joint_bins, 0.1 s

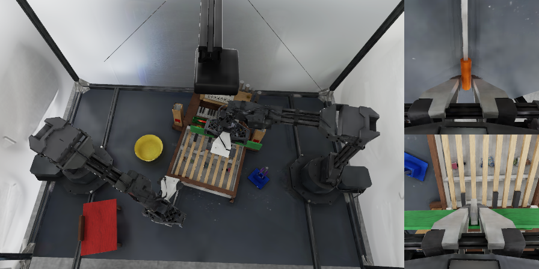R joints -15 9 4 4 76 -89, 86 -79 181, -8 2 -100, 24 97 0, 10. L joints -25 15 27 -2 38 -98, -184 119 33, -12 -14 -98, -24 -96 16, 15. Camera -283 6 998, 43 0 -90, 4 -100 2

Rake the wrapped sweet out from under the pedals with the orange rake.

128 128 128 128 128 128 0 134 127 130 132 128 131 0
